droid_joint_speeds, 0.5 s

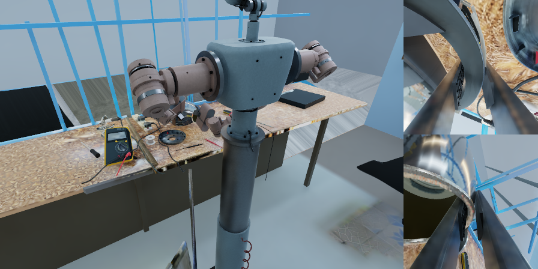R joints -54 107 -2 -47 -56 85 42, 582 -98 133, 99 -13 6, -10 -32 94, 9. L joints -133 -108 152 -51 -14 71 96, 605 49 54, 38 -12 -92, -34 90 -26, 19. Camera -668 584 742, 75 -43 -49, -50 -87 0

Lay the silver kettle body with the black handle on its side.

[-0.06, 0.03, 0.12, 0.10, -0.16, -0.06, 0.08, 1.00, 0.02, -0.05, -0.05, 0.04, 0.11, 0.00, 0.04, 1.00]
